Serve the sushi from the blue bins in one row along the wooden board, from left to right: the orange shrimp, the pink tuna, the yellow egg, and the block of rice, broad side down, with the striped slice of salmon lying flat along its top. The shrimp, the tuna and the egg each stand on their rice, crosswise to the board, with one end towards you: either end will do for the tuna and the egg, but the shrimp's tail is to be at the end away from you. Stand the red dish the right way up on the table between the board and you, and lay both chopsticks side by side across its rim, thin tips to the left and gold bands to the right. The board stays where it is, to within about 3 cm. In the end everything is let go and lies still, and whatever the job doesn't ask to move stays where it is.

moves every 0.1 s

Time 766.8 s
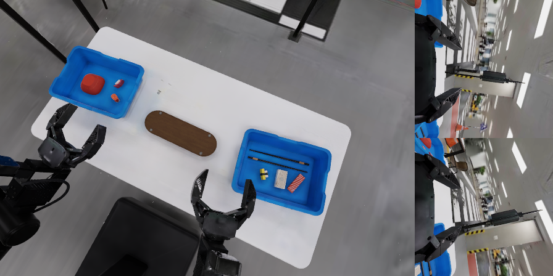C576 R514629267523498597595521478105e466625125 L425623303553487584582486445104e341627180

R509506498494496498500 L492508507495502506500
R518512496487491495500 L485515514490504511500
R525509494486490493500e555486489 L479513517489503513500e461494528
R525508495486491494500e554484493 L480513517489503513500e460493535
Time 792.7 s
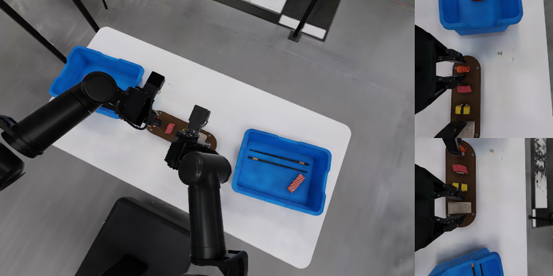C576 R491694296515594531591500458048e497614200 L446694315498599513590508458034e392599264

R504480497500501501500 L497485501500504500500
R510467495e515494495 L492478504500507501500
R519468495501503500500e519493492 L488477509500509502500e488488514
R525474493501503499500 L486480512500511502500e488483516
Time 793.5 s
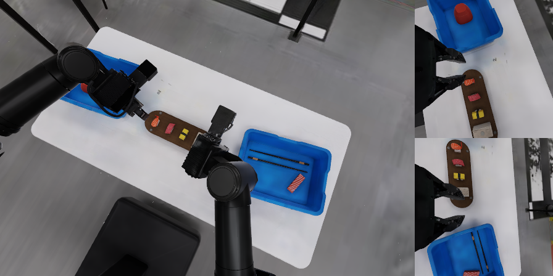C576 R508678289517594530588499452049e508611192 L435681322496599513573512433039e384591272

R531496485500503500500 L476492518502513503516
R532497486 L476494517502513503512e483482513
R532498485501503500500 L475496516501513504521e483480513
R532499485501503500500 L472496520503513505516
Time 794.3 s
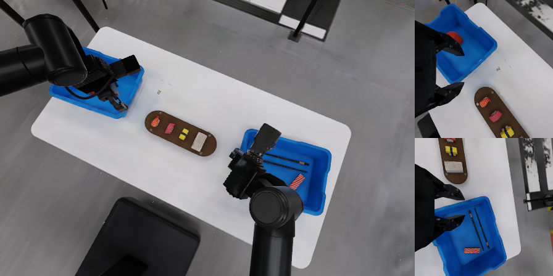C576 R534677278520593530584500445046e519606182 L416679335495598517542518411083e371580280

R532503484499503500500 L474500516501512503519
R533503484500503500500 L474500515501512504513
R534502485500504499500 L475500515501513504513e484486504
R533503485500504500500 L476501515501513503508
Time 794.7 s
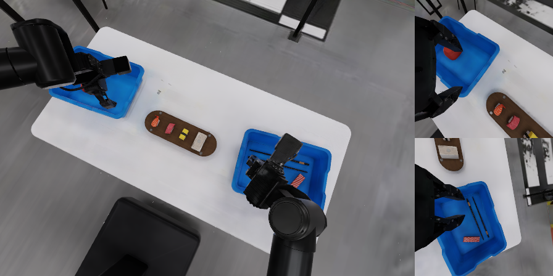C576 R546679272521593529581500442045e523603178 L407679341494598520524520405100e364575281

R532504485500503500500 L473502516501512504505
R534503485500503499500 L474503514501512504500
R533504486500503500500 L475504514501512503500
R533506485500503500500 L475505514500512503500
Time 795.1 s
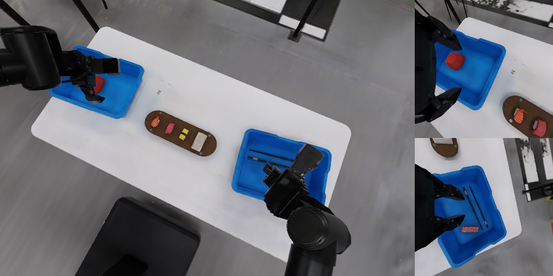C576 R559681266522593529579500439045e525600176 L397680348494597522505522403103e358572282

R533506485500504499500e503496498 L475507513500512503500
R532507485500504499500e502497500 L475508514501512503500
R529511486500503501500 L475511513500512503500
R530512485500503500500 L478513512500511503500
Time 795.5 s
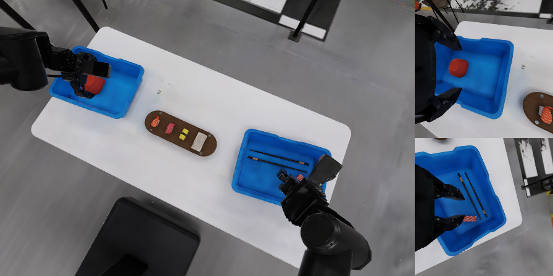C576 R572685261524593529576500435045e526599176 L389683353495597524485523404103e353572281

R519505491 L485510507500506502500
R514508493500502500500 L488512503500505502500
R515512495500502500500 L490513505500507502500
R515513493 L488515503500506502500
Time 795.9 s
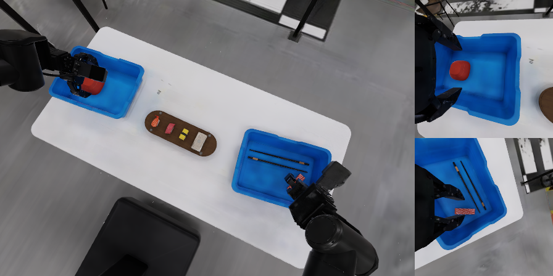C576 R579690258525593528575500434045e527598177 L384687356495597525475523406103e353575281

R508507497 L492509502500504501500
R505506498500502500500 L495508500500503501500
R504508499 L496509501500503501500
R503509499 L497510499500504501500
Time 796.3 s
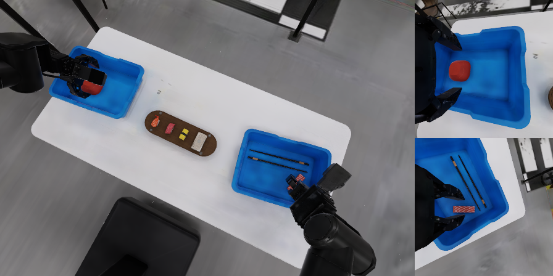C576 R581693257526593527574500432045e526598179 L383691357495597526469523408103e353577280

R503507499 L497508499500503501500
R503506500501501500500 L498507500500502501500
R503506500 L498507500500502501500
R502507499 L498508500500503501500
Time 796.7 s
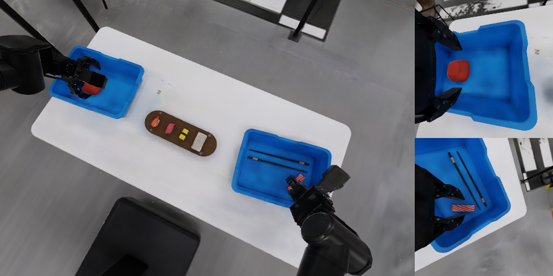C576 R581696256526593528573500432045e525598180 L383693357495596526466523409103e354578280

R501505499500501500500 L497507500
L498504499
L499502499
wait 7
L490498503501500502500
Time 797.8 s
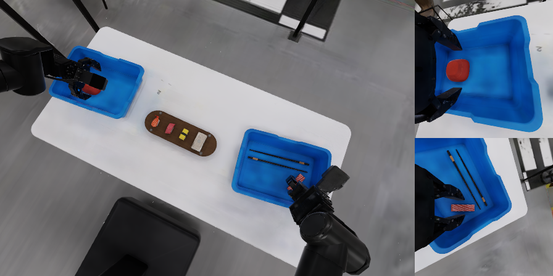C576 R582697256526593528573500431045e525599181 L382694357494596526464522409103e355580280

L480496506502500503500
L480503509502499503500
L487511509502499503500
L492514506
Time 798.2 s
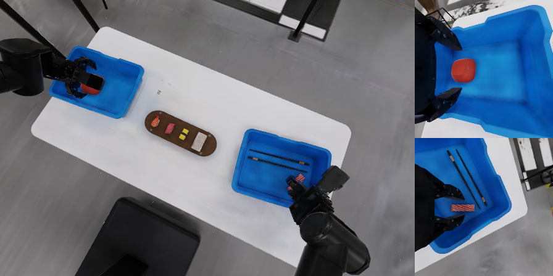C576 R582697256526593528573500431045e525599181 L376696359490595528464523410103e355581279

L494508504
R502504501 L496506504501499501500
R503507502 L500507503
R503506502 L500508502
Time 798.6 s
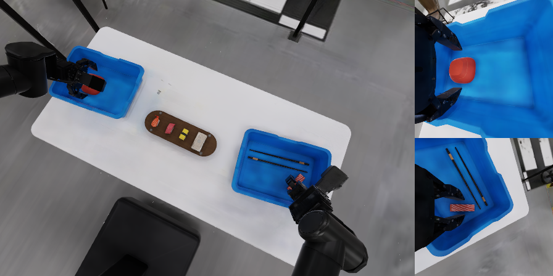C576 R582699257526593528573500431045e524599183 L374700361489595529463524410103e359586278

R504505502500501500500 L497506503
R504505502 L498506503
R504504503 L499506503
R503503502 L499505502
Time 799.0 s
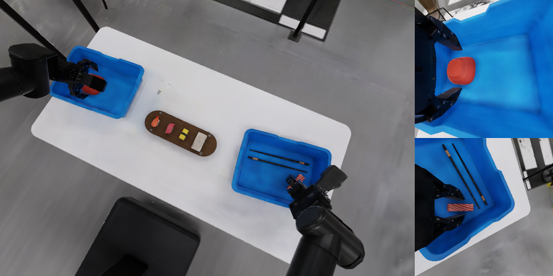C576 R583702257526593527572501430045e523598188 L373703362489595529463524410103e362590276

R502501501499500500466 L499503501500500500473
R502500500499500500466 L500501500500500500473
R500500501500500500475 L501500500500499500477
R499501501500500500489 L501500500500500500489
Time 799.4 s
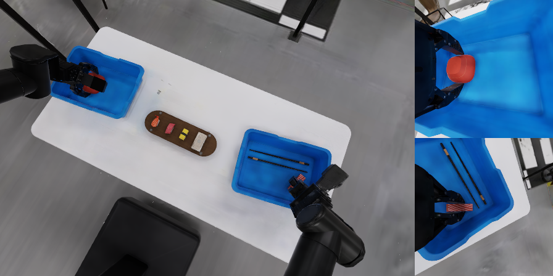C576 R584701258526593527572500430023e522597190 L373703362488595530463524410085e363591276

R499501500500499500489 L501500500500500500491
R499501500500499500489 L501500500500500500491
L501500500500500500491
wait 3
R495484500 L502484498499500496490
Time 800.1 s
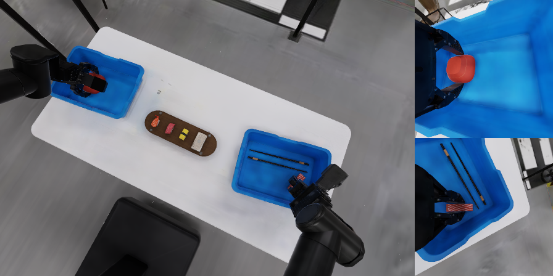C576 R583701257526593527572500430023e522597189 L374703361489595529463523410085e361589276

R491467502500498500490 L504467496497500492490
R487463510501496500490 L509459495496500488490
R479470513501496500490 L518463488495501486490
R474478513501497500490 L519470483494501486490
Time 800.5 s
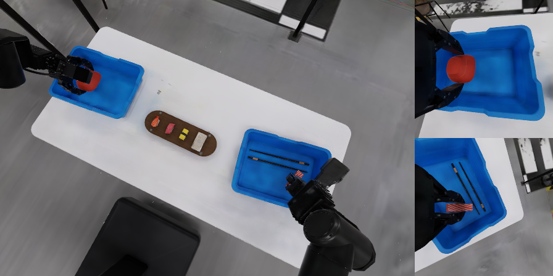C576 R576689260525593527574500433023e526598179 L377689357506597522467523408085e345576279

R475482512501497500490 L520474483495501486490
R473485514501496500490 L521479481495501486490
R473486514501497500490 L522480480495501487490
R471488514500497500490 L522482479495501487490
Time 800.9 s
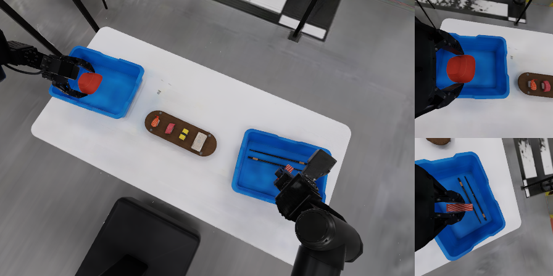C576 R565683265524593528577500436023e525600177 L386681349525596515471522407085e335571277

R470490514500497500490 L523483479495501487490
R469490515501497500490 L521485478495500487490
R469491514501497500490 L522485478495500486490e481504491
R469492514501496500490 L521487478495501487490e483506491
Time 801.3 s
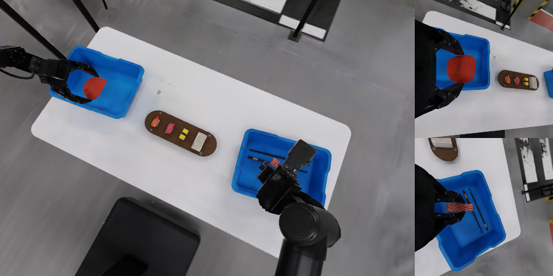C576 R553680270523593530580499439023e522604177 L396675339543590507474520406085e328571274

R470492514500496501490 L522489476495501487490
R470492514500497501490e488511509 L523488476495501487490
R470491516501497500490e487512509 L521489476495500487490
R470493515501497500490 L521490477495500487490
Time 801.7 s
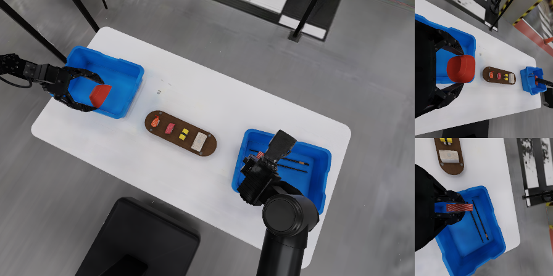C576 R542678275522593530582500443023e518607180 L405670331558581501477518404085e324572271

R470494514 L521491476494501487490
R469495514501497500490 L521491476494501487490
R468496515501496500490 L520491476495500488490
R469496514500497500490 L520491476495500488490
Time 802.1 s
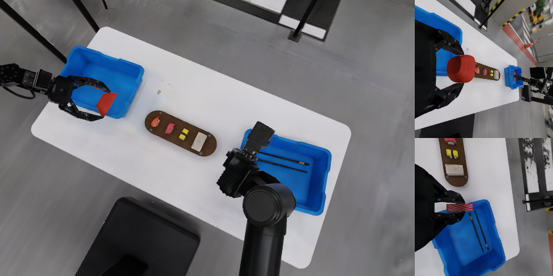C576 R527676280521593531584499446023e513611184 L415666319574567494479514403085e322576269

R469496515500497501490 L522491476495501487490
R470495516501497500490 L521492476495500487490
R471496516501497500490 L521493476494500488490
R469498516501497500490 L522493475494501488490
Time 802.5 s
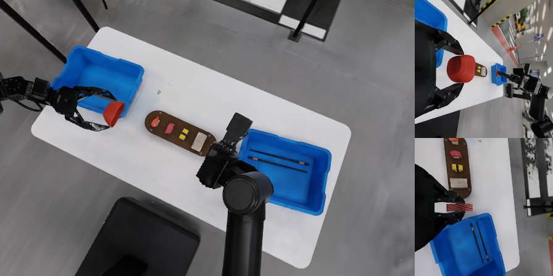C576 R514676285518593532587500450023e508613188 L425662309586551489481511402085e322580268

R471498515501497500490 L523493475495501487490e503520495
R471500515 L521494476495501487490e503522494
R472501515501498499490 L521494476494500487490
R471506514500497500490 L522493476494500487490
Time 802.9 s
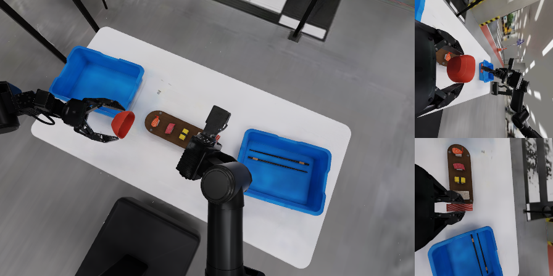C576 R502678291517593533588500453023e503615193 L434658299594532485482507402085e324588266

R473509513500497500490 L521494475495501488490
R486505509 L512498486497500493490
R490507507500498500490 L510499489497500494490
R491511507 L513496488497500492490
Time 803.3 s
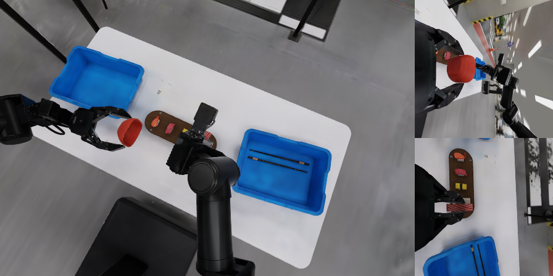C576 R495682294516593534590500456023e499615196 L441656293597519483482504402085e328594265

R488511507 L514497484497501493490
R493506504e503496504 L507499492498500496490
R497506503500499499490e506495502 L506498495498500496490
R502507503 L506499494498500496490
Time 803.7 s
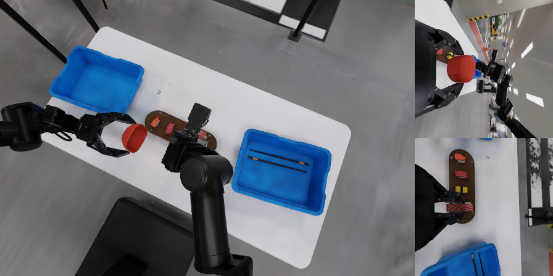C576 R491686295516593534590500457023e499615197 L444655289598511482481502402085e331598264

R501508502 L506500492499500496490
R500506502 L505499494499500497490
R499504502 L505499496499500498490
R499505502 L505498496499500497490
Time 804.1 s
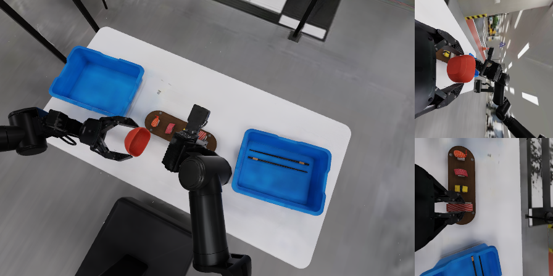C576 R491689295516593534590500457023e498615198 L447655286598506481481501402085e333601264

R500506502500499500490e504496502 L505499495499500497490
R500505501e505496501 L504500496499500498490
R504500502 L502499499
R502499501
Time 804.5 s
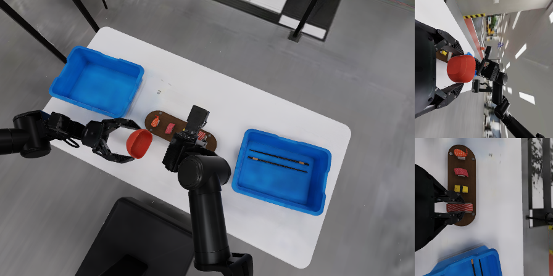C576 R490690296516593534591500458023e499614198 L448655285598504481481501402085e334602263

R502499501
R502499501
R502499501
R502499501
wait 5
R501500501
R501500502
R501500501500500500516
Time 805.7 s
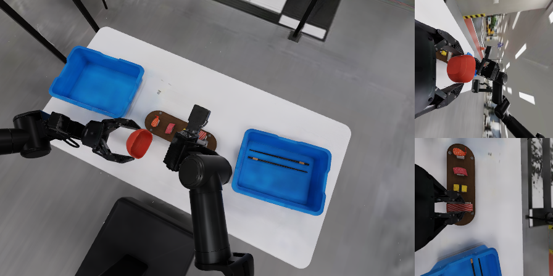C576 R491690296516593534591500458024e499613199 L448655285598504481481501402085e334602263

R500500501501500500516
R499497501501500500513
R500494499500500500505
R493487497502500505500e510499492
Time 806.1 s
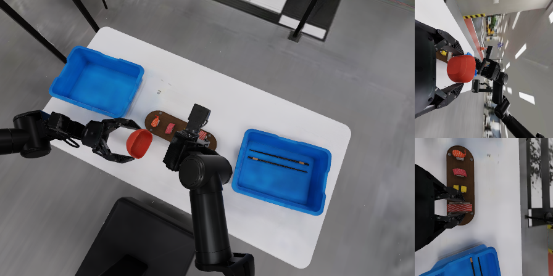C576 R490688296514593535591502458037e500614197 L448655285598504481481501402085e334602263

R486481494504500509500e513502483
R485482492507500512500
R481484491509500515500
R484486489508501516511
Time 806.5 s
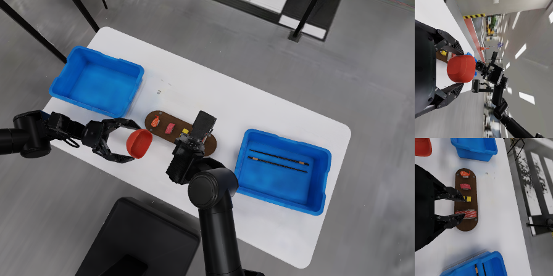C576 R484680294496590544588524459039e505615188 L448655285598504481481501402085e334602263

R481485490508501517511
R483484490509501516524
R483485489509501516519
R484485489508501516530
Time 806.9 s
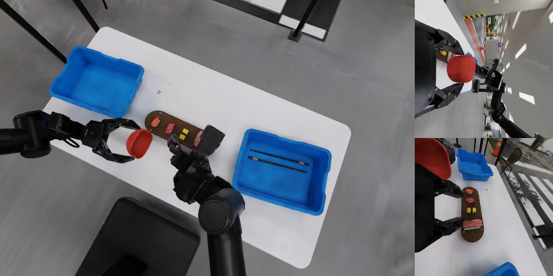C576 R476673290476580555578550463064e508618176 L448655285598504481481501402085e334602263

R483485489508500516522
R483485490508500516529
R484486489508501516520
R483485489508501516520
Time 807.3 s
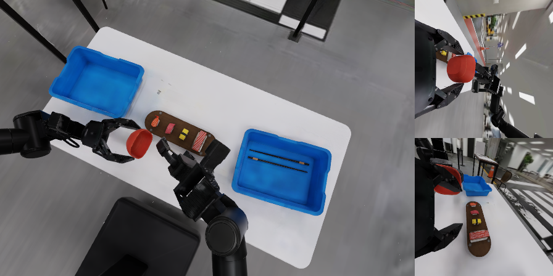C576 R469666286458564565563572470095e508620165 L448655285598504481481501402085e334602263

R483486489508501516512
R482486490508501517507
R482487489508501517500
R481488490508501516500
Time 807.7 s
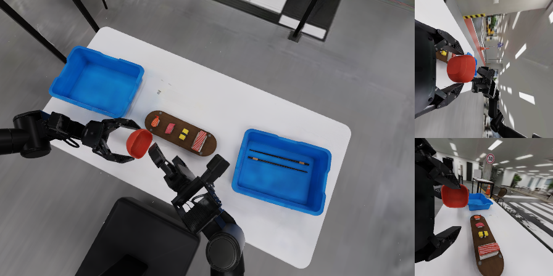C576 R461659283445543572543588480104e505622157 L448655285598504481481501402085e334602263

R480489492508501516500
R480491495507501515500
R483495496505501512500
R486497498504500510500
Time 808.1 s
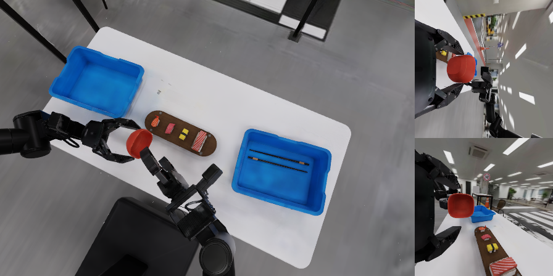C576 R454654281439523576523597489104e500624153 L448655285598504481481501402085e334602263

R489500501503500506500
R490503502501500503500e488506502
R491501503501500503500e489506503
R493501503
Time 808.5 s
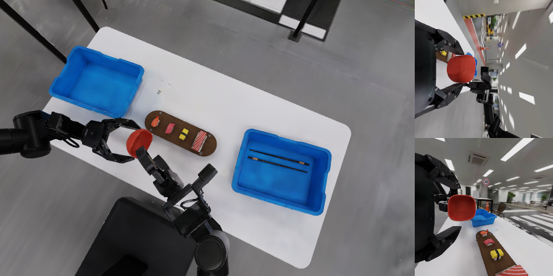C576 R450654282438518577518598492104e497626154 L448655285598504481481501402085e334602263

R493502503500500501500
R492501503501500502500
R494500503
R497501502
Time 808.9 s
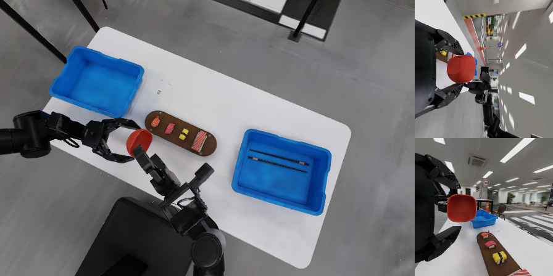C576 R448654283438516577516598493104e495627155 L448655285598504481481501402085e334602263

R499500501
R499501501
hold
R499502506
R499503510
R498502509
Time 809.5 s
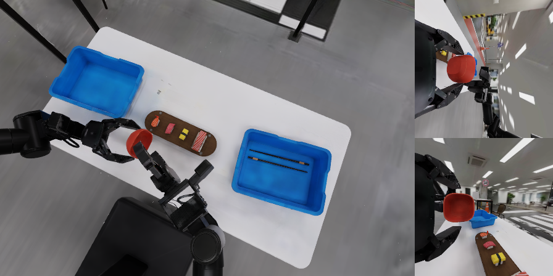C576 R448655286438516577516598492104e494628157 L448655285598504481481501402085e334602263

R497502506
R495501505
R494501506
R495502506
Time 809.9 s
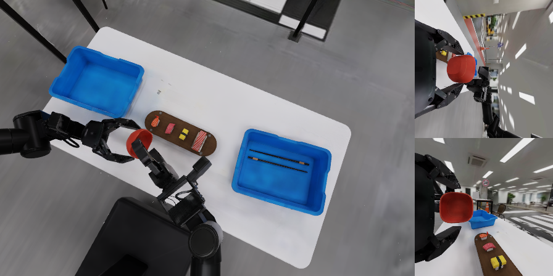C576 R446656288438516577516598493104e494628159 L448655285598504481481501402085e334602263

R496502505
R497501504500500500473
R498500502500500500473
R499500501500500500478
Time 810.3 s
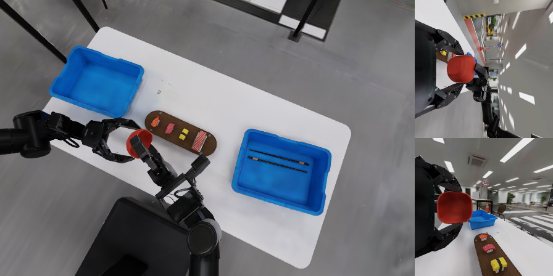C576 R445656290438516577516598493092e493628161 L448655285598504481481501402085e334602263

R499500500500500500487
R499500500500500500486
R499501500500500500486
L500500500500500500520
L500500500500500500520
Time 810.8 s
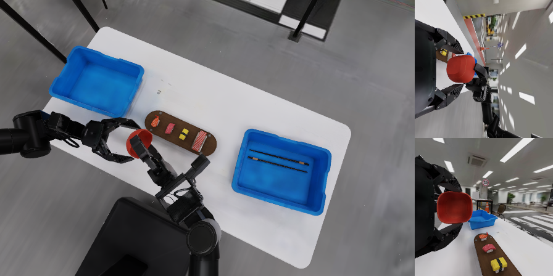C576 R445656290438516577516598493092e493628160 L448655285598504481481501402092e334602263

R505504496498500496490 L497501501500500500517
R511508493496500491490 L495501503500500500508
R513512492494500487490 L483503508
R510515493493500484490 L473505512
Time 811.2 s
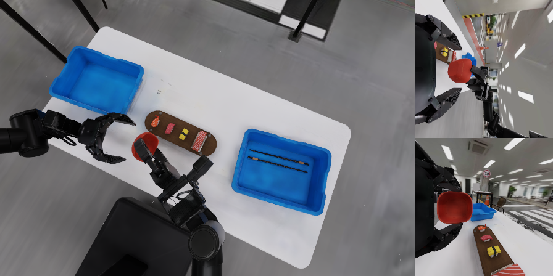C576 R449661287442531575531594485092e495627159 L444655286598503481481501402105e332601263

R507516494493500484490 L468505514501499505500
R505516494493499484490 L469502513503499509500
R505517494493499484490 L470496514505500510500
R506515496494499484490 L471494512505500510500
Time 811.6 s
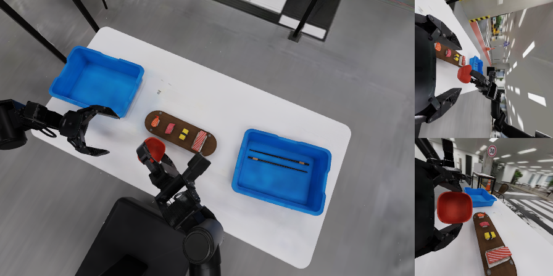C576 R452670285452553570553581475092e497627159 L431655292597516482481504402105e323593263

R505516496493500484490 L471493512505500511500
R505516496493500484490 L470493510505500511500
R503515497493499484490 L471492511505500510500
R503516497493499484490 L470493511505500511500
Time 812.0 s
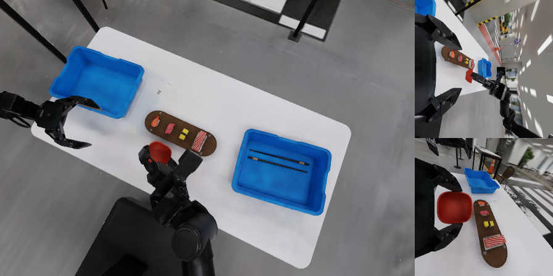C576 R455678282468571563571562466092e496627162 L418653297593533484480508402105e313582261

R502515497493499484490 L472494511505500511500
R502517496493499484490 L472494511505500510500
R502517497493499484490 L485496506503500505500e489493492
R503518495492499484490 L496498503
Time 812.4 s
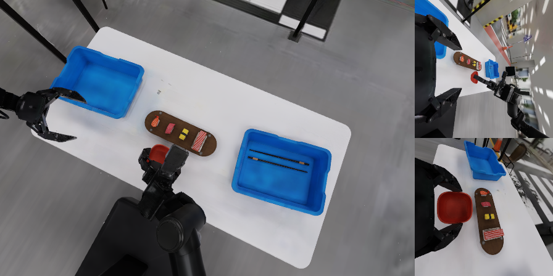C576 R458686280487583554583539460092e493628168 L409650300589544486479512403105e307575257

R503517496493499484490 L500502497
R504518496493499484490 L499502498
R503518496492499485490
R503516497493499487490 L499502500
